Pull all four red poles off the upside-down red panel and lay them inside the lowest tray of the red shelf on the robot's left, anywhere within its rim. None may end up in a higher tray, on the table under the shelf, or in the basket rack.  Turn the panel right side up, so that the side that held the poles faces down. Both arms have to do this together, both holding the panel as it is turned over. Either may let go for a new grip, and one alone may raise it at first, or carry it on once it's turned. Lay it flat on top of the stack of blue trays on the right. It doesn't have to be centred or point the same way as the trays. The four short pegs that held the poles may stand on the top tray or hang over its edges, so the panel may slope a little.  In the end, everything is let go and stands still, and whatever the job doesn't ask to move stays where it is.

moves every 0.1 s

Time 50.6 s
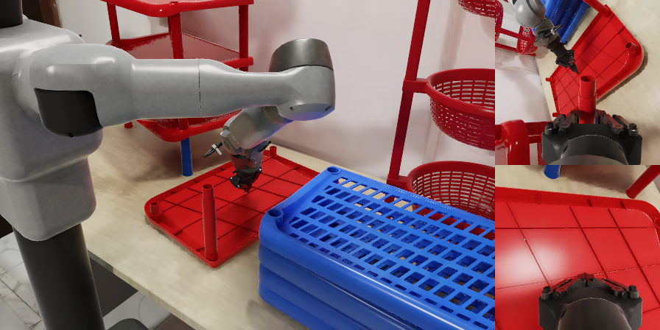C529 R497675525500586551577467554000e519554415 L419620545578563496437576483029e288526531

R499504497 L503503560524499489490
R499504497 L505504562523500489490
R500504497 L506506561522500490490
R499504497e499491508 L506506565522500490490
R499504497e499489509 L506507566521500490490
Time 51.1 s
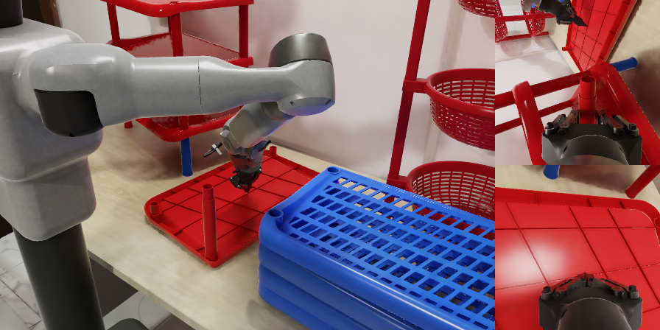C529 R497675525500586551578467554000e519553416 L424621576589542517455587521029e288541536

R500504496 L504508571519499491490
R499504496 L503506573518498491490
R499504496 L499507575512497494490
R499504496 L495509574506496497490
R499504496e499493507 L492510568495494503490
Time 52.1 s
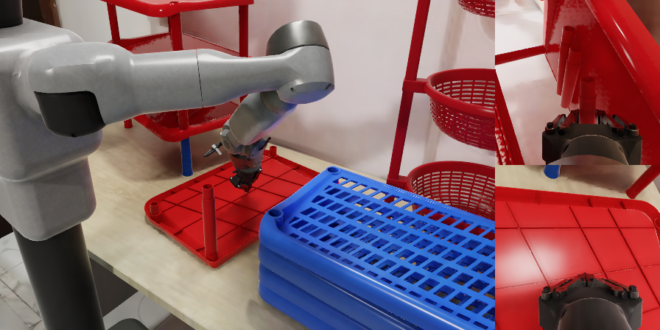C529 R497675525500586551577467554000e518549419 L428637626587543525452586519029e302587542

R499504496 L507505507
R499504496e499496505 L502502502
R499504496e499496505 L499499502
R499504496
R499504496
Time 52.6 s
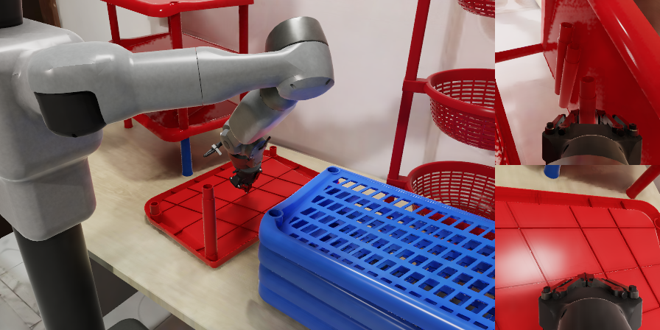C529 R497675525500586551577467554000e518548420 L429638627587543525452586518029e304589542

R499504496
R499504496
R499504496
R499504496
R499504496
R499504496 L500500500500500500514
R499504496 L500500500500500500512
R499504496 L500500500500500500510
R499504496
R499504496
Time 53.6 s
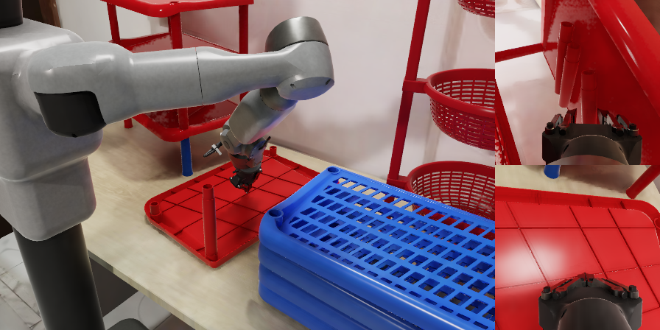C529 R497675525500586551577467554000e518548420 L429637627587543525452586519039e304588542

R499504496
R499504496
R499504496 L493493496501500500500
R499504496 L487486492502501499500
R499504496 L498479482509507496500
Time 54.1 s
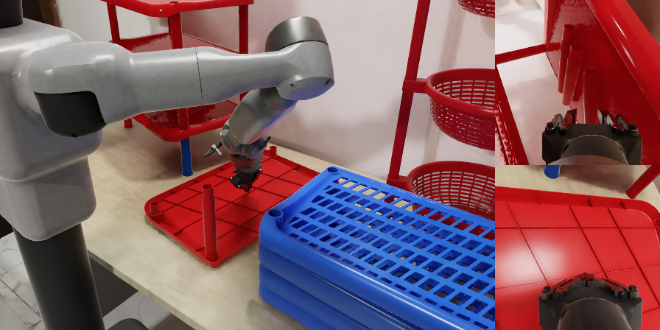C529 R497675525500586551577467554000e518548420 L426633625588540525454586523039e301586542

R499504496 L512477473516511494500
R499504496 L530483467519514493500
R499504496 L541488466521516492500
R499504496 L541492455516517491500
R499504496 L532493447511518492500
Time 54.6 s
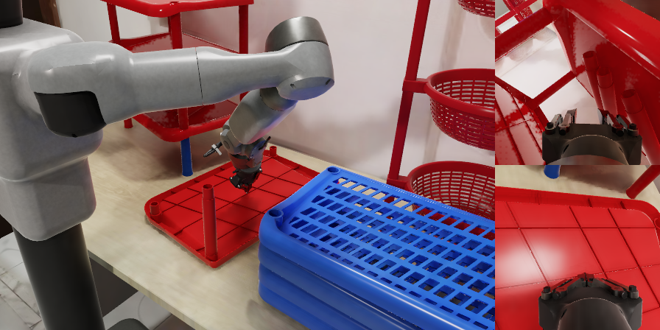C529 R497675525500586551577467554000e518548420 L442625606597521509478577560039e301588541

R499504496 L515492438500518495500
R499504496 L501494432491517498500
R499504496 L488496433486515501526
R499504496 L481498432481514502526
R499504496 L479499433479513504517
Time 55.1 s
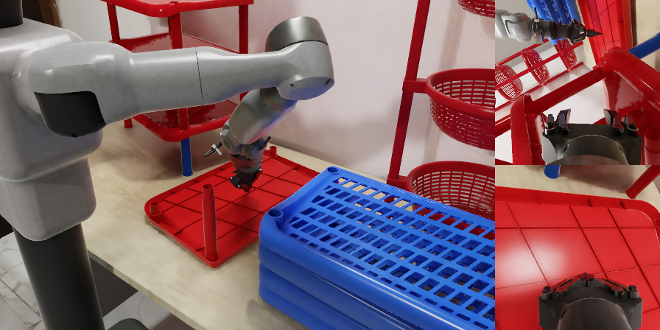C529 R497675525500586551577467554000e518548420 L439622573596517478495589545063e296581539

R499504496 L480501433478511506500
R499504496 L486503432477509507500
R499504496 L490506431476507509500
R499504496 L496507432476505511500
R499504496 L501507434476503513500
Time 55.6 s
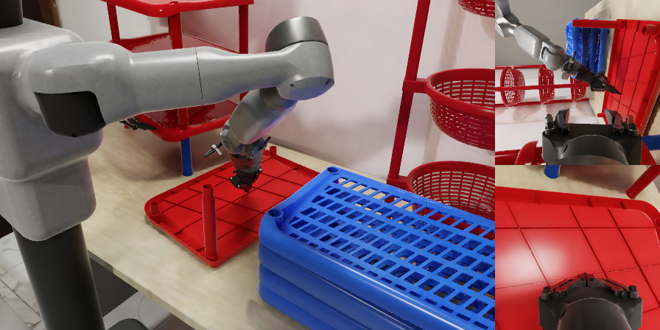C529 R497675525500586551577467554000e518548420 L433624541590518460482598504065e291570538

R499504496 L507507436476501514500
R499504496 L510508438476501514500
R499504496 L513508442476500515500
R499504496 L516508446477498516500
R499504496 L519507448478497517500
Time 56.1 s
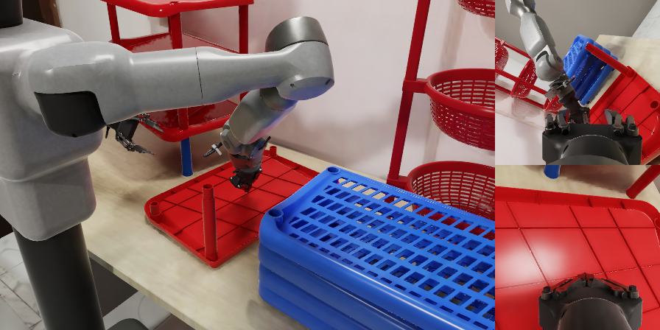C529 R497675525500586551577467554000e518548420 L439630513585526454455581462065e293577538

R499504496 L520508448477497517500
R499504496 L522508449477497517500e520549494
R499504496 L523509450478497518500e526553492
R499504496 L525507450478496518500
R499504496 L525508449478496518500
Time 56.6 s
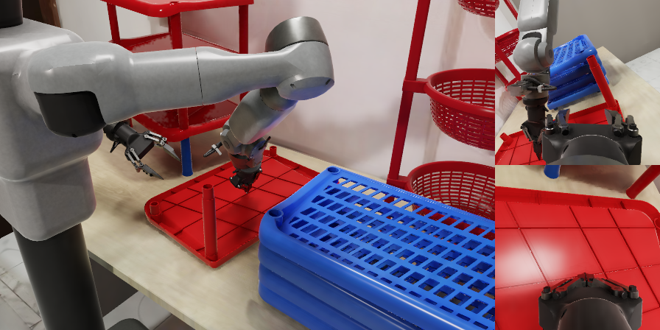C529 R497675525500586551577467554000e518548420 L451636488578535448438538432065e306601535

R499504496 L525509449480497516500
R499504496 L526510451482497515500
R499504496 L524510458485498512500e538541479
R499504496 L522508464488499509500e533534479
R499504496 L518507476493498506500
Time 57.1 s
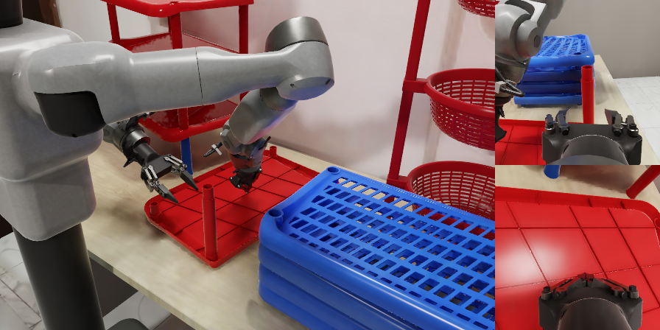C529 R497675525500586551577467554000e518548420 L463640466572537442436504423065e324621527

R499504496 L515505483497499503500
R499504496 L508503491
R499504496 L502501497
R499504496
R499504496
R499504496
R499504496
R499504496
R499504496
R499504496 L507502493
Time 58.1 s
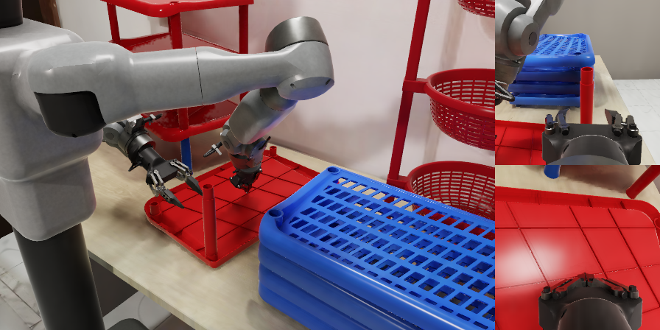C529 R497675525500586551577467554000e518548420 L467641463572537442437501423065e329624525

R499504496 L515504487
R499505496 L521504482
R499505496 L524505481
R499505496 L520504484
R499505496e499496506 L514504488
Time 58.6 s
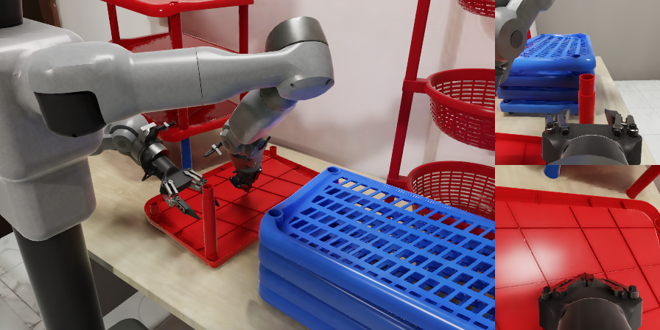C529 R497675525500586552577467554000e518548420 L476643455572537441437501423065e340629521

R499505496e499496506 L507503495500500500460
R499505496 L502501498499500500460e504499504
R499505496 L501500501500500500460e502498505
R499505496 L500501501500500500466
R499505496 L501500500500500500472
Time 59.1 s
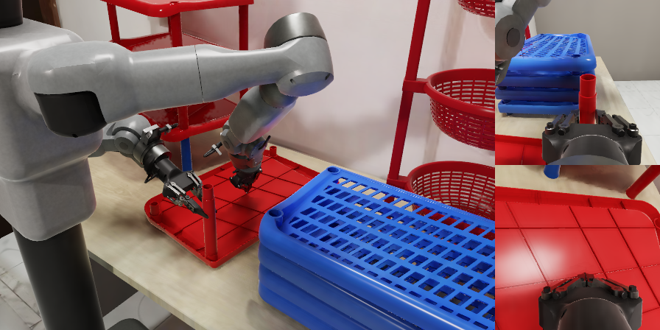C529 R497675525500586551577467554000e518547422 L477643454572537441437501423028e341629522

R499505496 L501500500500500500472
R499505496 L501500501500500500472
R499505496 L501490501
R499505496 L501480501
R499505496 L493464505502501497490
R500505496 L487452508503502493490
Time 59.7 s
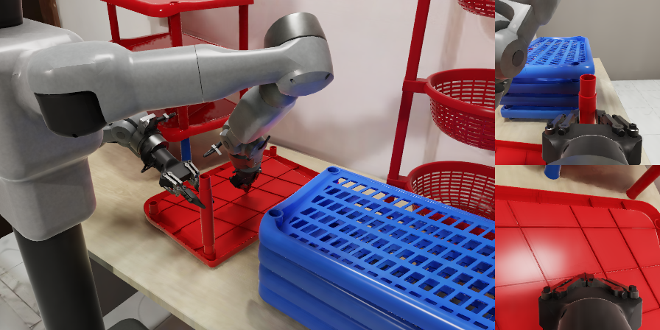C529 R497675526500586552577467554000e518547422 L475635455572537441436503423028e339626524

R500505496 L467464520508503489490
R500505496 L451475529512505486490e439462529
R500505496 L444483532513505485490e427451524
R500505495e499496505 L446483530513505485490
R500505495e499496506 L447487532514505486490
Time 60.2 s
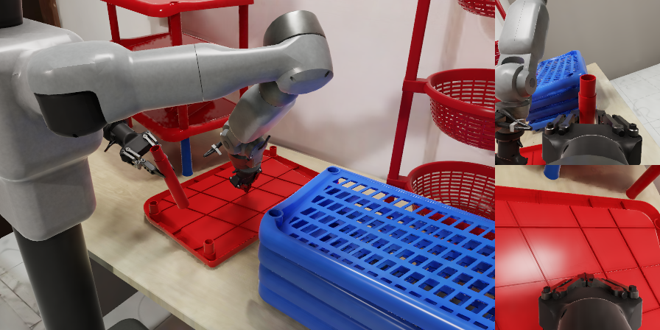C529 R497675526500586552577467554000e518546422 L450624471576531442435536433028e310603535

R500505496 L451488536514504486490
R500505496 L457492543516503488490
R500505495 L463494549518502489490e463414503
R500505495 L470495556520500490490e477415502
R500505496 L475498560521498491490
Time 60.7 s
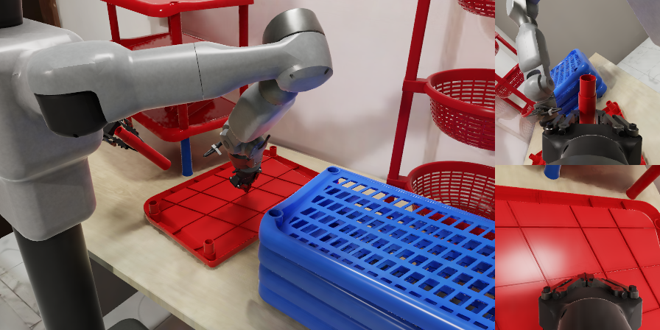C529 R497675526500586552577467554000e517545423 L430620496581530450445569453028e289561538

R500505496 L481500562521498492490
R500505495 L484502564521497493490
R500505495 L488502567522495493490
R500505496 L491503567522495494490
R500505496 L495502568522494494490
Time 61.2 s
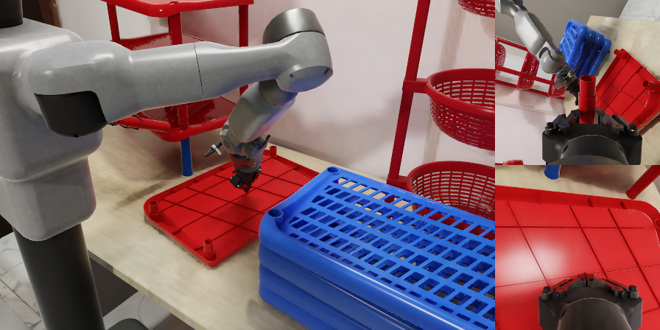C529 R497675526500586552577467554000e517545423 L425620529588535469459590483028e289538537

R500505495 L497502569522493493490e502494500
R500505495 L499502568522493493490e501503502
R500505496e499497505 L500503569522493494490
R499494495e499490500 L502502569521492494490
R498483494 L502501570521492494490
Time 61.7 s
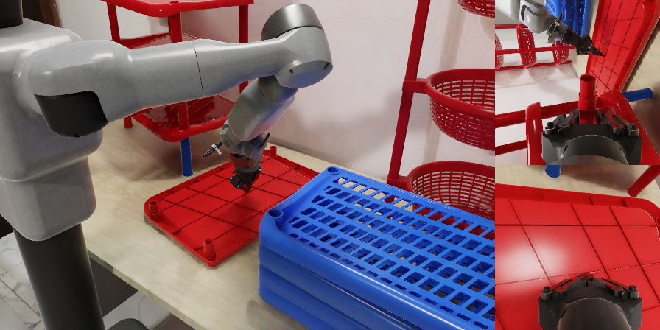C529 R497674524500587550577468555000e517543422 L425621564595531494470594516028e289543537

R487467493500495504540 L501501570521492494490
R479457490501491507540 L500501572520492494490
R471467484501488510540 L499502572518492495490
R461479479501484513521 L497501574517491496490
R458490474500483514509 L494501574514491497490
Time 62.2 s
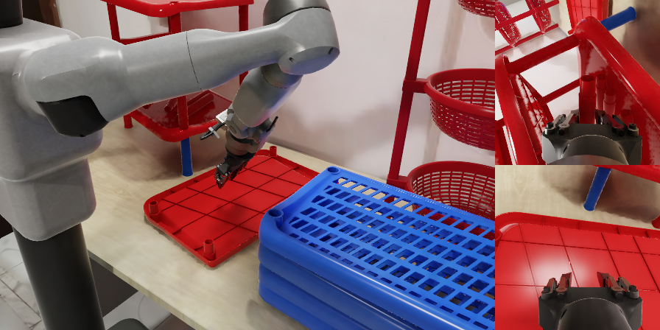C529 R480661515473584547567482572048e517535412 L425623599596522515474586544028e289564538

R459494473500483514500 L491502574511491498490
R459496473499483514500e502511488 L484506572504491502490
R461496473499483513500e503514492 L478508570497491505490e514532502
R459496476500483514500 L475510558488492508490e513521504
R458498476500482513500 L474512545480492509490
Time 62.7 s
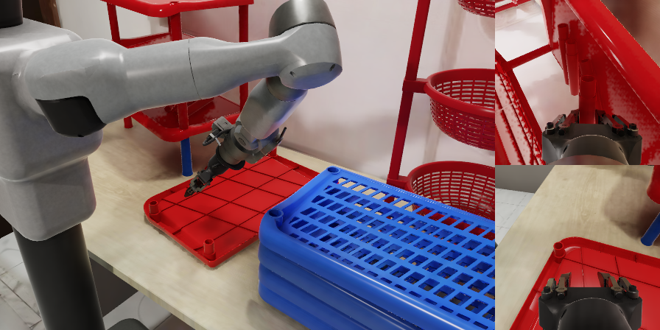C529 R456658501439573531542497591049e518540409 L415630630591533525459585533028e296581540

R461505481500485510500 L489514534484494507490
R462509487499488508500 L504518529489496505490
R470511494499493505500 L513519516493498502490
R479511500500497503500e500514514 L512512512
R489506501 L506507505e508500506
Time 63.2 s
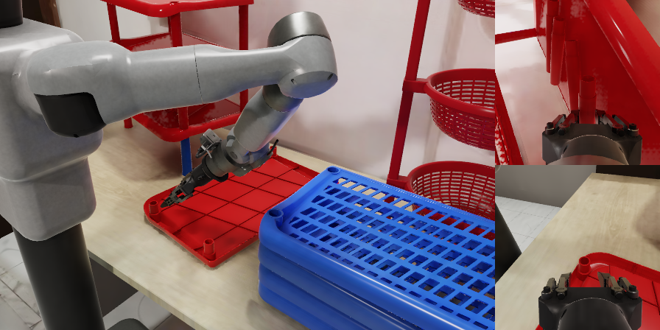C529 R442663496428566521529502596049e518545416 L418637640587542525453586519028e306589544

R496502501 L502503501e502495504
R499499503 L499500502
R500498503
hold
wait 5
R493505503 L500500500500500500514
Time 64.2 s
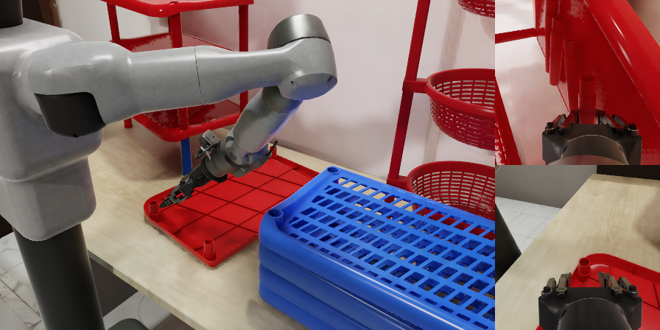C529 R441663497428566521529501596049e518547418 L418638640587542525453586519028e306587545

R486511506 L500500500500500500513
R480516506 L500500500500500500510
R479518505
R482516503499499500460 L493493496498499500500e490483501
R486513501499499500460 L485487493497499500500e482475499
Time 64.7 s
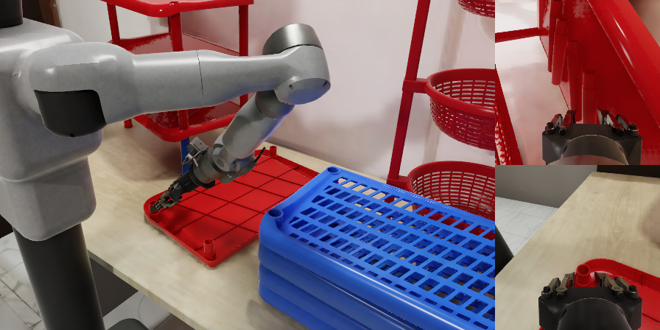C529 R432669500428566521529501596030e517551425 L416636639587542525453587516039e304585545

R493507501500500499463 L486483488491497498500
R498504500500500499477 L494484481483495495500
R500504498499500499477 L506488478479494493500
R501504497499500500477 L514490480476492492500
R501504497 L519495477474492492500
